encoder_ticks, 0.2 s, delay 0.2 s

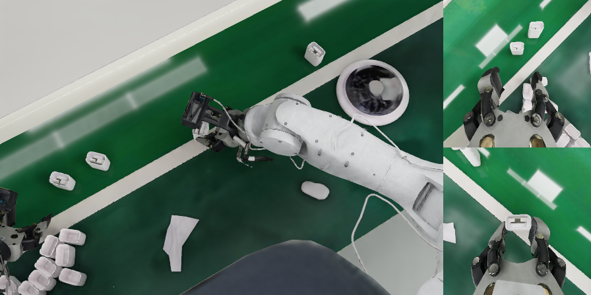R joints -55 -48 46 -87 -44 -11 38, 512 -174 61, 54 46 -71, 65 -76 0, 47. L joints 33 -35 -17 -85 27 -15 -24, 515 224 111, 50 -50 -71, -71 -71 0, 61. Camera 176 -19 1035, 27 -16 -95, -51 -86 0
1419,1504,2567,1063,1545,1925,2483,47,2427,1655,1856,1075,2351,1880,1778,61

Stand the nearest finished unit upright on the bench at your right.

1314,1624,2626,982,1572,1881,2430,30,2427,1655,1856,1075,2351,1880,1778,62
